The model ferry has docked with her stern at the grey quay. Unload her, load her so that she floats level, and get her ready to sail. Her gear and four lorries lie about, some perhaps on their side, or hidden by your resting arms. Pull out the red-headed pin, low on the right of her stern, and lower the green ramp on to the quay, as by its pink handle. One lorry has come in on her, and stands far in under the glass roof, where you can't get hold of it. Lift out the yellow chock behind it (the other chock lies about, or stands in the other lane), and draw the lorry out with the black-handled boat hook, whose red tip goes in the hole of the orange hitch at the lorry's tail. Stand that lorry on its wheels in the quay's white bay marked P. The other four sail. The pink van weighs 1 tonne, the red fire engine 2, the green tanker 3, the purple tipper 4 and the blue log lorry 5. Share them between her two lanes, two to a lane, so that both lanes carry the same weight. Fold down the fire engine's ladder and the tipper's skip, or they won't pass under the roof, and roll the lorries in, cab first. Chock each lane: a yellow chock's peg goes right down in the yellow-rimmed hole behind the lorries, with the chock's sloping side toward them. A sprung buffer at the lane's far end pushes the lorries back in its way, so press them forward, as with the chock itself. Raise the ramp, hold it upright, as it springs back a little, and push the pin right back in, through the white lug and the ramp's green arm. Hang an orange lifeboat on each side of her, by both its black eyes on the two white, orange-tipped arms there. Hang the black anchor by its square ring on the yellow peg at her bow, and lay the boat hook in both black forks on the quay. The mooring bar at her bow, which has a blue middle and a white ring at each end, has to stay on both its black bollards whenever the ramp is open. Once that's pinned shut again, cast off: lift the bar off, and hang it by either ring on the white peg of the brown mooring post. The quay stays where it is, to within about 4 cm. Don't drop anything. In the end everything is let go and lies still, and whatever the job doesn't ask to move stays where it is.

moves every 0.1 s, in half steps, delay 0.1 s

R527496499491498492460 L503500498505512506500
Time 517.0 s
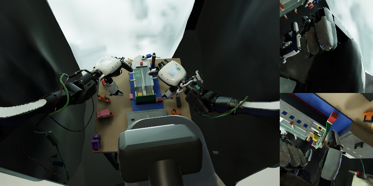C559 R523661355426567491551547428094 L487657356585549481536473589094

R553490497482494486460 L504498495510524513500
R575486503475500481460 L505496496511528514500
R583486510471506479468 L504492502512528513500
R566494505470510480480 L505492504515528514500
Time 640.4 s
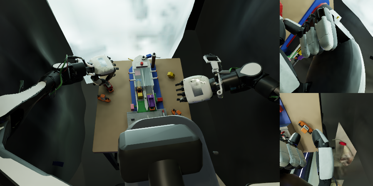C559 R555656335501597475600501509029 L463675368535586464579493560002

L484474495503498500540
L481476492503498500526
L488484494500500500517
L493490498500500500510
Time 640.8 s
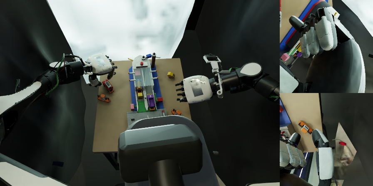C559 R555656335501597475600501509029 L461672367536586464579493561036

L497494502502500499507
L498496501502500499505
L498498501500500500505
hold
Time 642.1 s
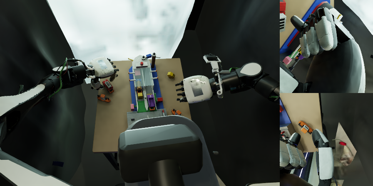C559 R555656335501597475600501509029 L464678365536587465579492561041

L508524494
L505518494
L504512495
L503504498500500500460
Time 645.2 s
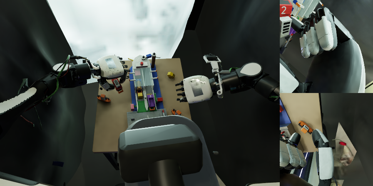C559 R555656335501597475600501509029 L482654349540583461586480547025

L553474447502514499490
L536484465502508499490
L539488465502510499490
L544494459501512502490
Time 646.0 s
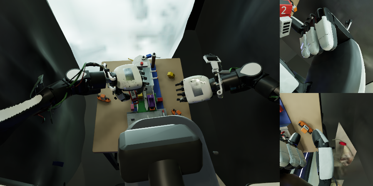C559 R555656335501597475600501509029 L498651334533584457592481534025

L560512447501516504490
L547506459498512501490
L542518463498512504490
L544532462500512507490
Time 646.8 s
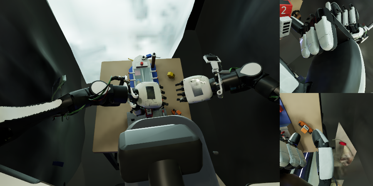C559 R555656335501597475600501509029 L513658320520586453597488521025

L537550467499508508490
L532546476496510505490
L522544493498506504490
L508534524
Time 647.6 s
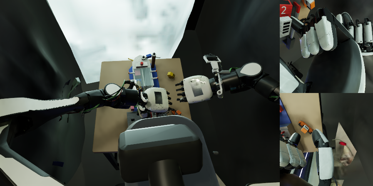C559 R555656335501597475600501509029 L518669325514586451598493516025

L494504558
L497504540
L499504531
L498504527
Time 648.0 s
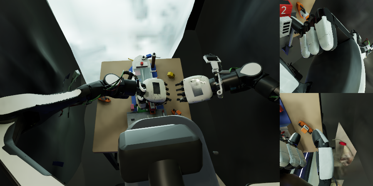C559 R555656335501597475600501509029 L517669334514587452598493517025

L499504526
L499504521
L499504518
L499504516
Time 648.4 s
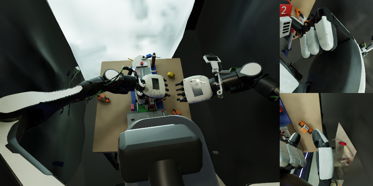C559 R555656335501597475600501509029 L516669338514587452598493517025

L499504516
L499502516
L500504513
L500504507
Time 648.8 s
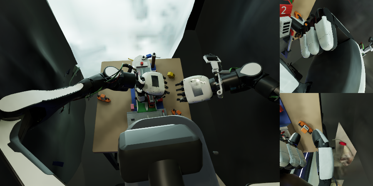C559 R555656335501597475600501509029 L516669341514586452598493517025

hold
hold
L502504499
L502504499
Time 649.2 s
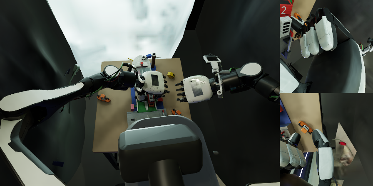C559 R555656335501597475600501509029 L516669342514587452598493517025

hold
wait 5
L500500500500500500517
L500500500500500500517
R497504512500516503510 L495476504500500500514
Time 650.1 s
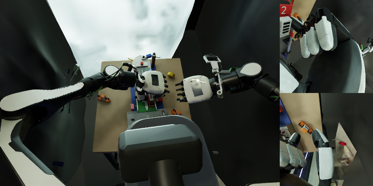C559 R555656335501597475600501509029 L516669342514587452598493517028

R493508528501530504510 L488450511500500500508
R494512532502536503508 L470434513503500498506
R495512529501534502506 L447434513506498498505
R496510518500526500505 L445454507502496499505
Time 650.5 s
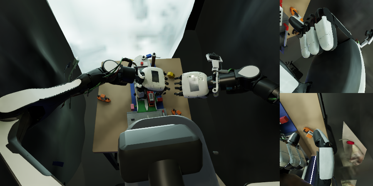C559 R554657341493597477599505488033 L513661342513586451599494515032

R495508516501522502500 L435464504
R493508518501524502500 L426470501
R495508519500526500500 L422470496
R495508519500526500500 L414476500
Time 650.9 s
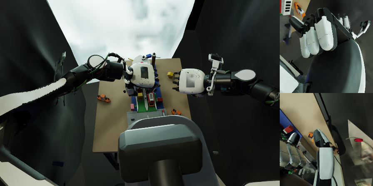C559 R553658345488597479596506473034 L504656341513586451599494515033

R492508519501526502500 L412480496
R489508518500524503500 L412484496
R489510518498524501500 L412490496
R490510520500526500500 L412494496
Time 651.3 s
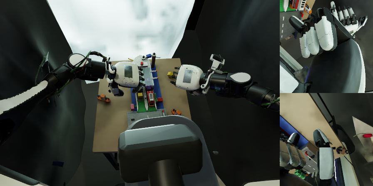C559 R553659350483597482589507454034 L488653339513586451599493514033

R490508520500524500500 L412498496
R489508518498524501500 L411508495
R486508521500526503500 L411516495
R487508520501524502500 L414520495
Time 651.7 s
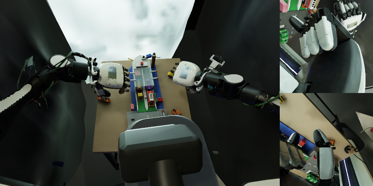C559 R552661353480597485580507441034 L476654338514586452599492514033

R484510522498530501500 L442512496
R483510528498536501500 L472504499
R480510533500536500500 L488498501
R479510536502534496500 L496498501
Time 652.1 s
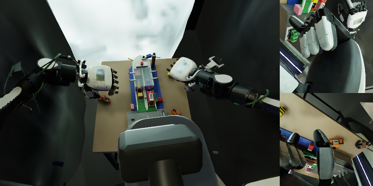C559 R551663359477597490562506422034 L467656338514586451598493517033

R477512533498536497500 L496498501
R478510534498536497500 L496496501
R478510534496536495500 L496498501
R477510535495536494500
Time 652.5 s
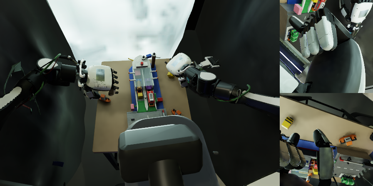C559 R549665366477597494539503408034 L467656338514586451598493517033

R475508534497536492500
R473508533497536492500
R474510532496536491500
R474510532496536491500
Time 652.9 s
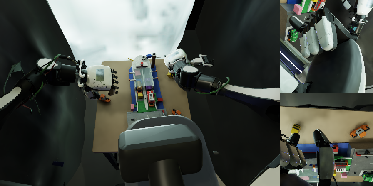C559 R548666372482598496514499401034 L467656338514586451598493517033

R474508532497536490500
R474508532498536491500
R477506520499520496500
R479506516499518496500
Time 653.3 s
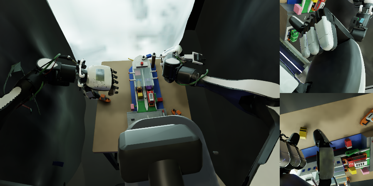C559 R546668377487599499492497400034 L467656338514586452598493517033

R485506516501522494500
R489504518501524494500
R486502511500514497500
R486502511500512497500
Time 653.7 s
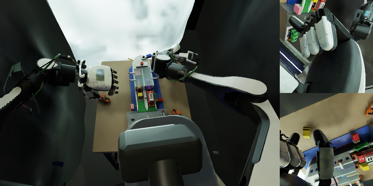C559 R544669380490600500479498402034 L467656338514586452598493517033

R491504512502516496500
R491504514502518496500
R488504514502518496500
R489504508500510497500
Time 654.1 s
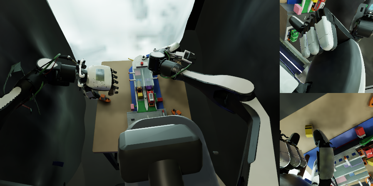C559 R544669382492600502469500405034 L467656338514586452598493517033

R490502503
R494502499
hold
hold
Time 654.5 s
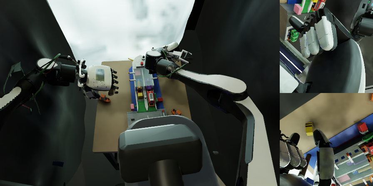C559 R543669383493600503466500406034 L467656338514586452598493517033

hold
R498520501
R498540501501498502500
R500548500
R500550497
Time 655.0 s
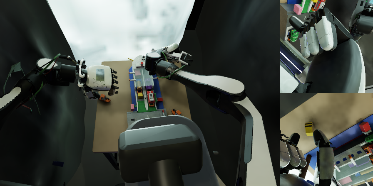C559 R543673383492600503466501406034 L467656338514586452598493517033

R500536500
R498528501
R498514501
R497506500
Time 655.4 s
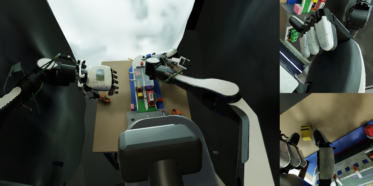C559 R543680383493600503466500406034 L467656338514586452598493517033

R500500500500498497464
R500500500502498499464
R500502500500500500479
R500502500500500500486
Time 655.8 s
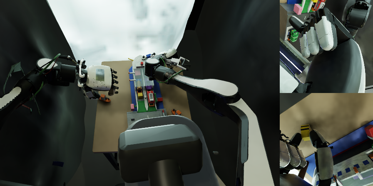C559 R543680383493600503467501406018 L467656338514586452598493517033

R500500500500500500486
R500500500500500500486
R500488500
R500474500
R500466500
R501458504
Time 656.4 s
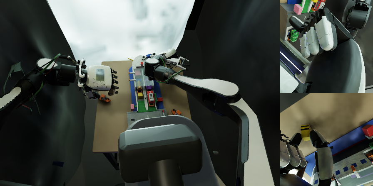C559 R542677383493600502468500405018 L467656338514586452598493517033

R502472503
R502486503
R501496502
hold
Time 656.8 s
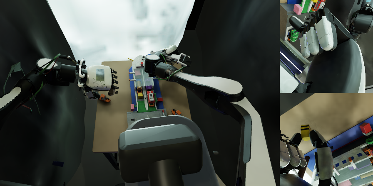C559 R542674383493600503467501405018 L467656338514586452598493517033

hold
R498484481498486507490
R493470460497472512490
R494462452499466518490
R498460451499464518490
R502464453502464519490
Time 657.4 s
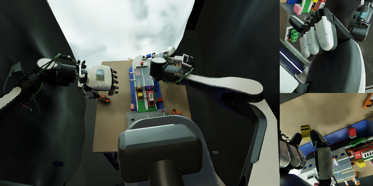C559 R539670376484599499485497401018 L467656338514586452598493517033

R501466454505466519490
R501468454506466521490
R499470456506466521490
R501472454506466521490
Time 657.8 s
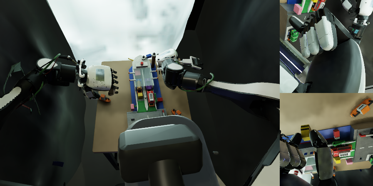C559 R537664367472596495510498401018 L467656338514586452598493517033

R499476456507466520490
R499478456507466520490
R498482454506464518490
R498486454502464516490
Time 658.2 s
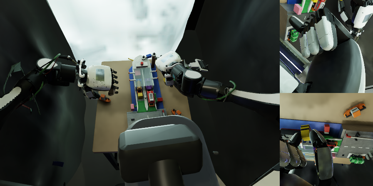C559 R533659359460591492534506406018 L467656338514586452598493517033

R498486454502464516490
R496488458501464514490
R496492458501464512490
R494494459500464510490
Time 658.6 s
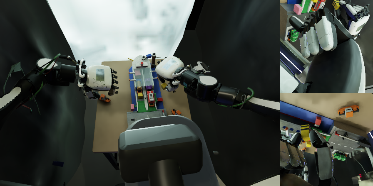C559 R530656350452586481558514419018 L467656338514586452598493517033

R494496459498460507490
R493496460495460506490
R491496464495462506490
R487498467495462506490
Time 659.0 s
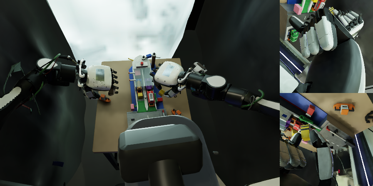C559 R527656342457583466577515438018 L467656338514586452598493517033

R489500468494462505490
R486504468494460502490
R484506472493460500490
R478510471492458499490
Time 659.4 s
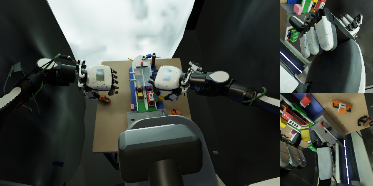C559 R526656336465581453589514457018 L467656338514586452598493517033

R476510475492458496490
R475514477494458495490
R473516478494458495490
R471522479491460492490
